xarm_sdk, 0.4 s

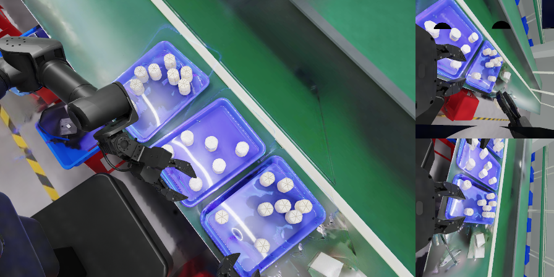R 403 -344 154, 65 17 -74, 26 -97 0, 56. L 396 -83 152, 38 -58 -72, -84 -54 -1, 55. Camera 374 -209 1021, 16 23 -96, 82 -58 0
right.set_servo_cartesian([403.2, -344.1, 154.4, 179.9, -41.9, 15.0])
right.set_gripper_position(442)
left.set_servo_cartesian([395.7, -83.3, 152.3, -179.6, -43.7, -57.6])
left.set_gripper_position(436)

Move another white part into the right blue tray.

right.set_servo_cartesian([403.3, -344.2, 154.4, 179.8, -41.8, 14.9])
left.set_servo_cartesian([358.7, 25.0, 153.8, -179.9, -46.8, -55.8])
left.set_gripper_position(441)
